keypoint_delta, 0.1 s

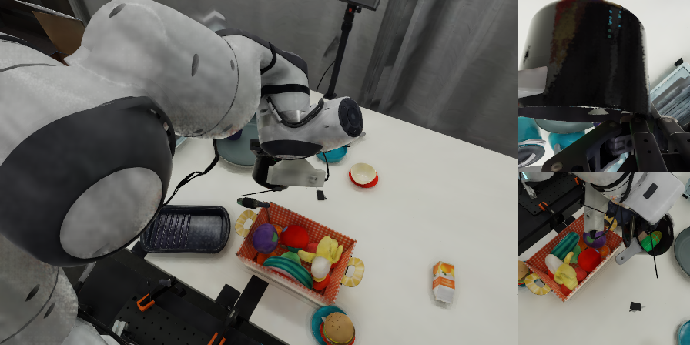R 5 644 550, -44 79 43, -90 -39 -21, 8. Camera 871, 0 80 60, 100 0 0

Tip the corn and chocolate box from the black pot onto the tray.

R455490503499498498515502509
